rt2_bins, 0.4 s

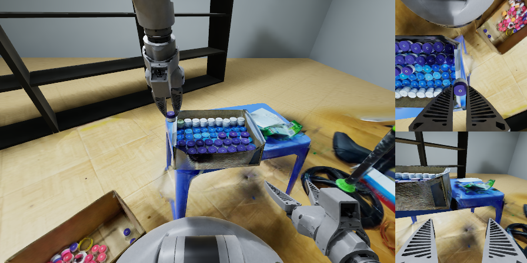R 334 -275 535, 93 -4 -37, -2 -100 4, 118. L 513 98 691, 29 1 -96, -4 100 0, 27. Base. Camera 42 22 970, 79 -3 -61, -2 -100 2

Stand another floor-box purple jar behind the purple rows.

0 128 128 128 128 128 128 3 132 50 117 128 122 129 255 128 128 128
